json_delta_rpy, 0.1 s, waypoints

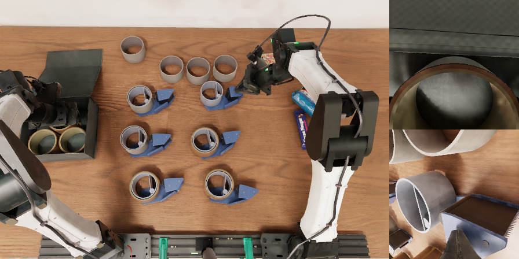R 466 -111 65, 5 64 -77, -8 -76 -64, 0. L 380 449 37, 28 2 -96, 11 -99 1, 93. Camera 77 38 777, 33 -1 -94, -1 -100 1

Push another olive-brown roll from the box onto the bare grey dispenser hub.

{"right": {"position": {"x": -4.9, "y": -0.7, "z": -13.8}, "rotation": {"roll": -1.6, "pitch": 1.6, "yaw": 0.2}}, "left": {"position": {"x": -1.5, "y": -2.4, "z": -2.5}, "rotation": {"roll": -0.2, "pitch": -0.1, "yaw": -0.1}, "grip": 0.98}}
